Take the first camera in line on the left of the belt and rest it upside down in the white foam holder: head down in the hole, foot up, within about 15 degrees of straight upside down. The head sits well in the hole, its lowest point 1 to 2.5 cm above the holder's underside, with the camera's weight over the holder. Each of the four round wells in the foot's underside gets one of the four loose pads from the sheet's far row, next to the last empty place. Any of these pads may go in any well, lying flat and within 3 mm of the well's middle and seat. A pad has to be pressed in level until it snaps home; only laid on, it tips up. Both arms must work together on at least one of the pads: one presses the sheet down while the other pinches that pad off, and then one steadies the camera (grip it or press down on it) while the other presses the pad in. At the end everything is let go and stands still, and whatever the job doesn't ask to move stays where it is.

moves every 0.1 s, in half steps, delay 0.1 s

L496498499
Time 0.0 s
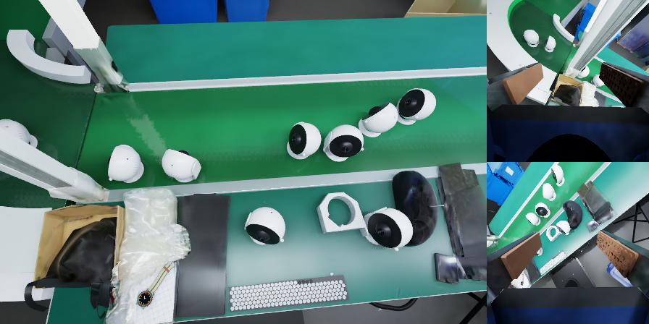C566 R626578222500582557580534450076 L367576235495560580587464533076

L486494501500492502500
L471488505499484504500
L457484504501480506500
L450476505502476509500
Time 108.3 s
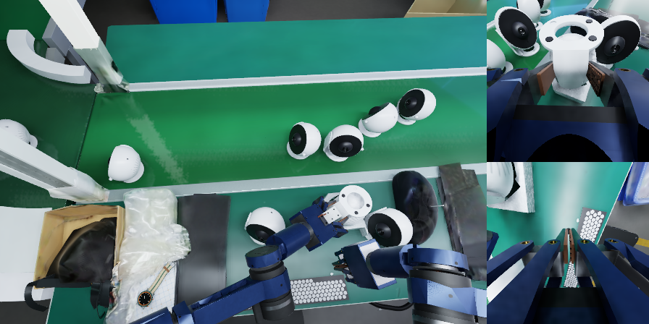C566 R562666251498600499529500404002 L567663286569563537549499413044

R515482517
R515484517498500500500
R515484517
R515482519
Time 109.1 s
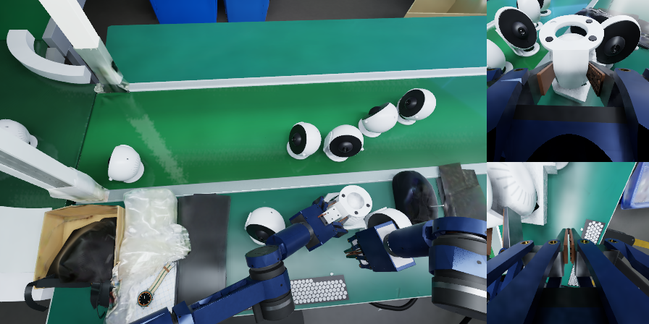C566 R569659259498600498529499404002 L567663286569563537549499413044

R513486519
R512486521
R512486521
R512488521
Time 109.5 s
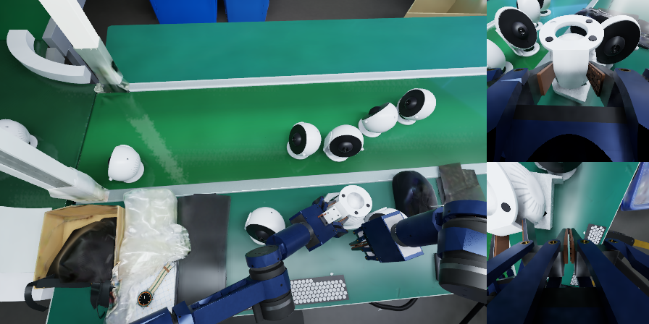C566 R571657263498600498529499404002 L567663286569563537549499413044

R512488523
R510488522
R510488522
R510490524
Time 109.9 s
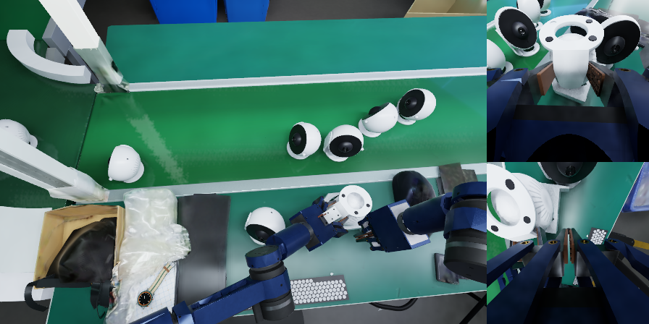C566 R574654268498600498529499404002 L567663286569563537549499413044

R510492524
R508492524
R508492524
R507492526
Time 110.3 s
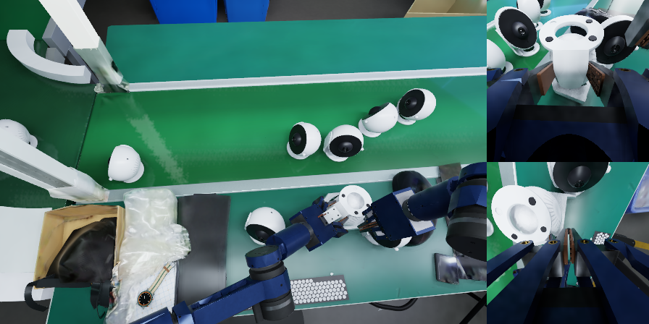C566 R576652274498600498529499404002 L567663286569563537549499413044

R505494525498500502500
R503496525
R503496527
R503496525
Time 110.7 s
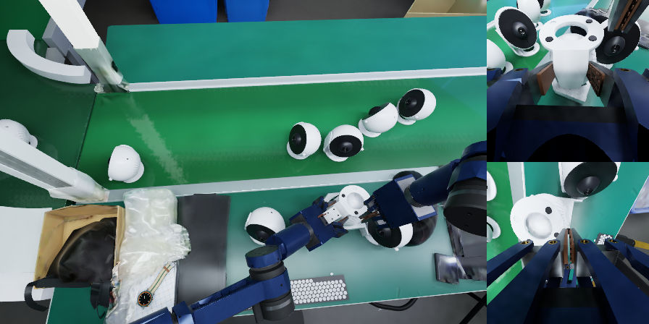C566 R578651279498600497529498404002 L567663286569563537549499413044

R502496525
R501498527
R499498526
R498500524
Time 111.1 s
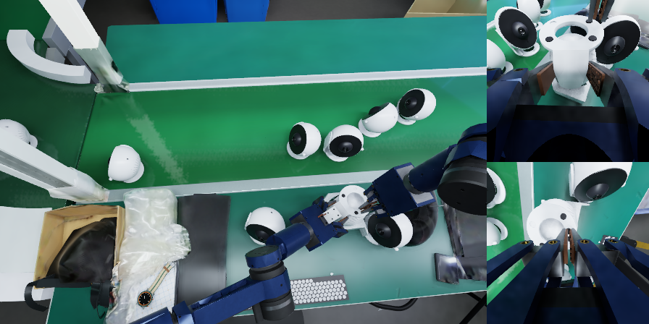C566 R578651285498600497529498404002 L567663286569563537549499413044

R498502522
R498502520
R499500518
R497500516
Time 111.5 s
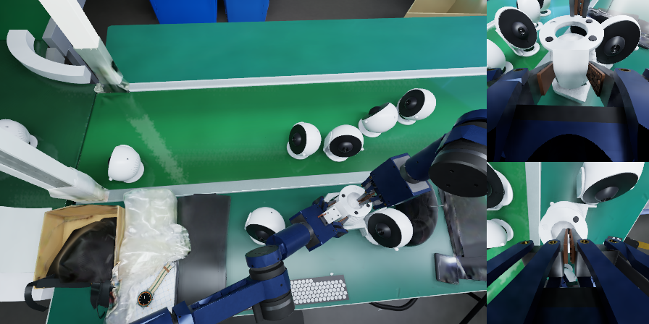C566 R578651289498600497529498404002 L567663286569563537549499413044

R495502515
R495502513
R498502510
R498502510
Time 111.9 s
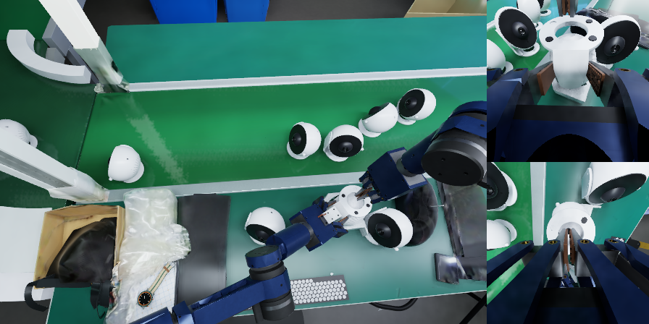C566 R577651293498600497529498404002 L567663286569563537549499413044

R498502510
R497502507
R497502507
R499502506
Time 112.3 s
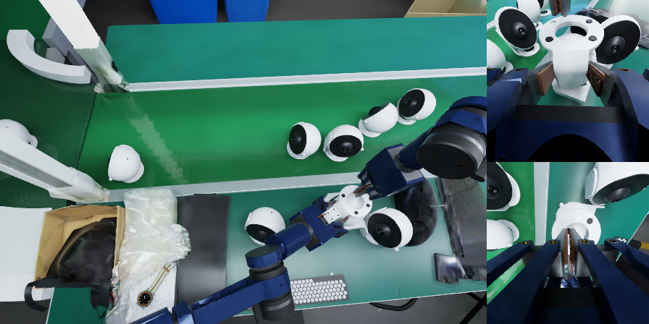C566 R577651295497600498529498404002 L567663286569563537549499413044

R499500506
R499500504
R497502504
R497502504
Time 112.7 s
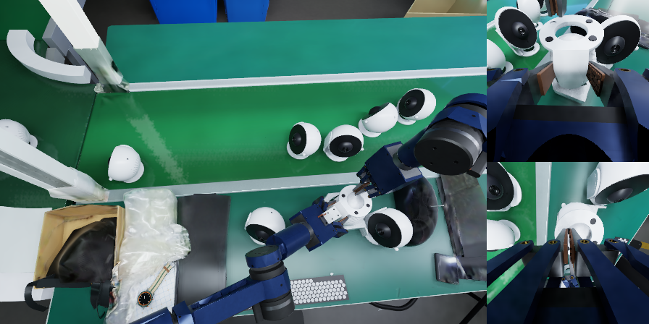C566 R577651296498600498529498404002 L567663286569563537549499413044

R499500504
R499500504
R497502504
R497502504
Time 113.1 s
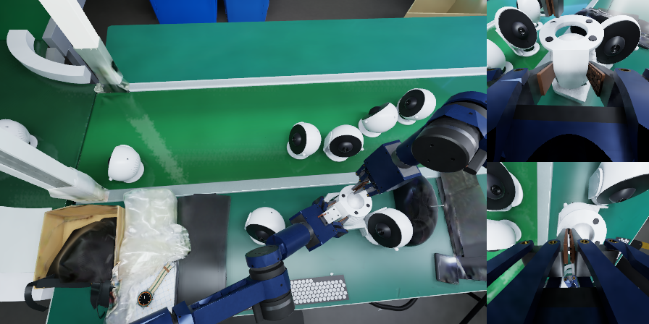C566 R576652297498600498529498404002 L567663286569563537549499413044

R499500504
R499500504
R499502504
R497500504
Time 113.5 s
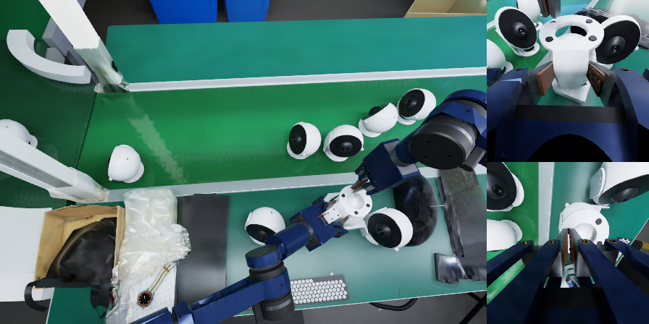C566 R576652298498600498529498404002 L567663286569563537549499413044

R497500504
R499500504
hold
hold
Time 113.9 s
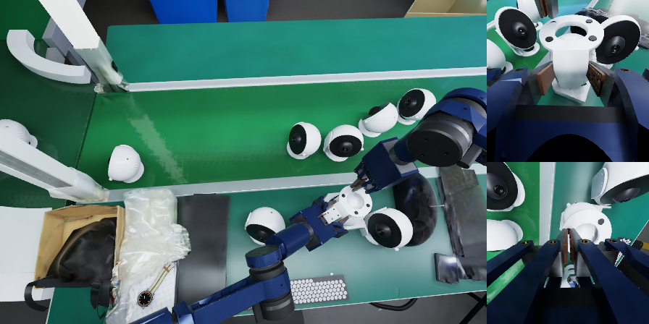C566 R576652299498600497529498404002 L567663286569563537549499413044

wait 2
R500502500
R500506500
R500506500500498498500
R500506498
R498504498
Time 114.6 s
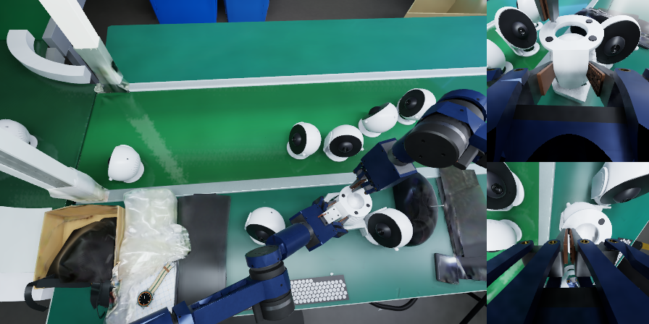C566 R576653298498600497530498404002 L567663286569562537549499413044

R500504500
R500504500
R500504500
R500504500
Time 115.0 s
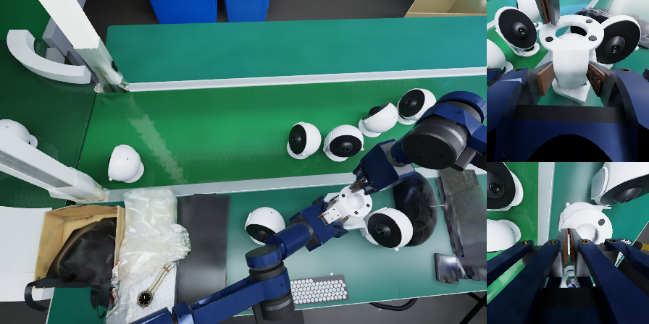C566 R576654298498600497530498405002 L567663286569562537549499413044

R500504500
R500506500
R500506500
R500504498
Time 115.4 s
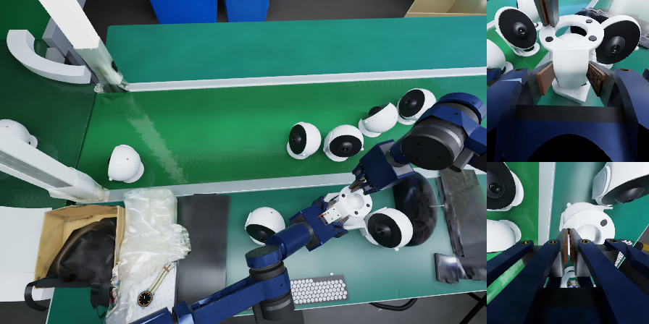C566 R576655299498600498530498405002 L567663286569563537549499413044

R500504498
hold
hold
hold
hold
hold
hold
R502502500
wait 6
R500498500
R500498500500500500514
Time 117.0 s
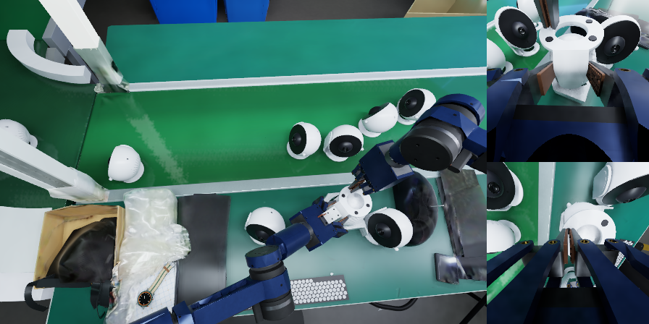C566 R576655299498600498530498405002 L567663286569563537549498413044

R500498500500500500505
R500494500500500500508
R500492500500500500505
R500488500500500500505
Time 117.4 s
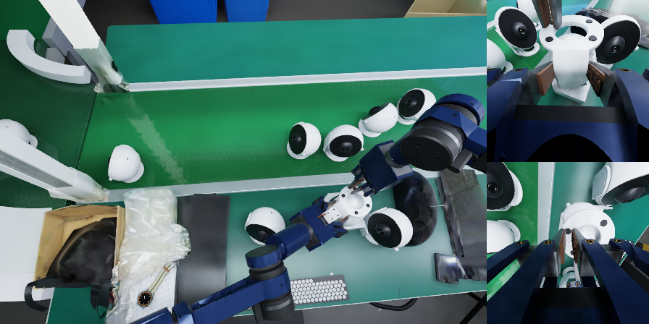C566 R576655298499600497530498405012 L567663286569563537549498413044

R498484502
R498490502
hold
hold
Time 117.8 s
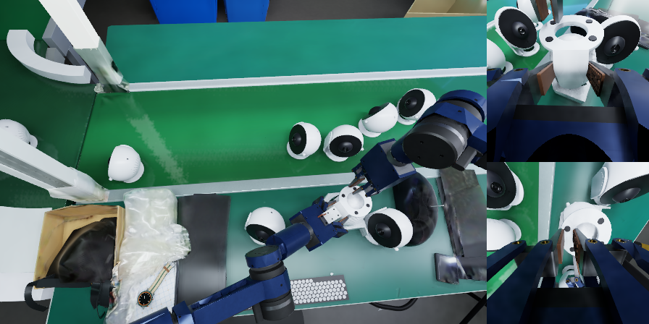C566 R576653298499600497530498405013 L567663286569563537549498413044

hold
R500494500 L500500500500500500514
R500488500 L500500500500500500510
R500484502 L500500500500500500516
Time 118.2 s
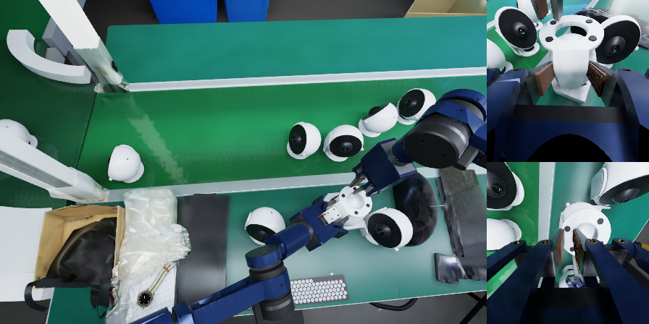C566 R576652298499600497530498405013 L567663286569563537549498413053

R500480502 L500500500500500500509
R500480500 L496496497500500500506
R502480502 L495494495
R502488502 L496496497
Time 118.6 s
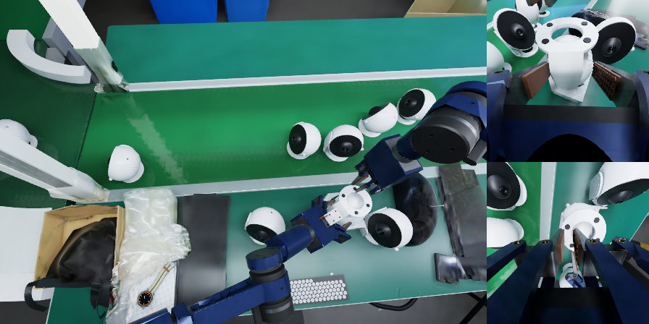C566 R576648298499600497530498405013 L568662284569562537548499412060

R500486500 L491492496
R500480500 L483486491
R500478502 L479484492
R500480502 L479484494
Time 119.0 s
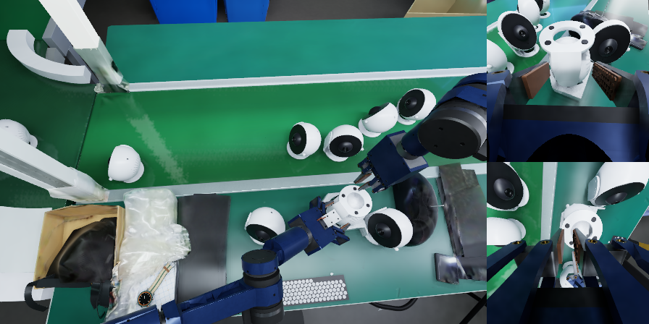C566 R576644298499600497530498405013 L565660283569562537548498412060

R500478502 L479484494
R500478500 L481484492
R500488500 L489490496
L496496501
